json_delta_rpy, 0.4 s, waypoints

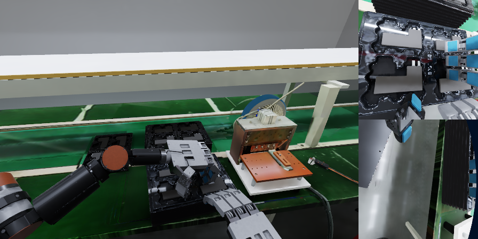R 364 -124 53, 18 13 -98, -96 25 -14, 141, tips -102 -33 150, -163 -200 128, -134 -218 125, -105 -236 123. L 525 -39 111, 14 21 -97, 75 -66 -3, 78, tips -104 55 141, -121 149 144, -91 163 142, -60 173 139. Base. Camera 119 0 611, 87 0 -50, 1 -100 0

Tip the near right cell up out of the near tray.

{"right": {"position": {"x": -0.2, "y": -0.1, "z": -0.2}, "grip": 1.00, "thumb": {"thumb_x": 0.2, "thumb_y": -0.4, "thumb_z": -0.1}, "index": {"index_x": 0.2, "index_y": 0.3, "index_z": 0.2}, "middle": {"middle_x": 0.7, "middle_y": 1.0, "middle_z": 0.7}, "ring": {"ring_x": 0.4, "ring_y": 0.6, "ring_z": 0.4}}, "left": {"position": {"x": -3.4, "y": -0.5, "z": 8.7}, "rotation": {"roll": 0.0, "pitch": 0.1, "yaw": -0.1}, "thumb": {"thumb_x": 0.8, "thumb_y": -0.9, "thumb_z": 0.4}, "index": {"index_x": -0.1, "index_y": 0.2, "index_z": 0.0}, "middle": {"middle_x": 0.4, "middle_y": -0.7, "middle_z": -0.1}, "ring": {"ring_x": 0.1, "ring_y": -0.2, "ring_z": 0.0}}, "base": {"forward": -0.3, "left": -0.2, "turn_left": 0.0}}
